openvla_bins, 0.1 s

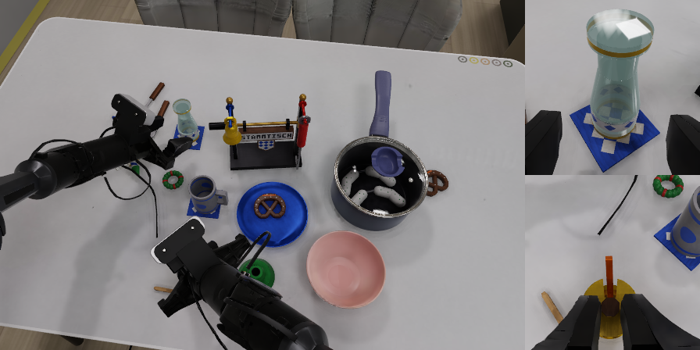R -115 139 631, -46 -7 88, 73 -59 34, 11. L -185 -85 790, 56 -32 76, 76 57 -32, 65. Camera 698, 0 -50 -87

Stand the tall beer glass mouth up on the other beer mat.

128 129 129 128 128 128 0 128 128 128 128 128 128 208
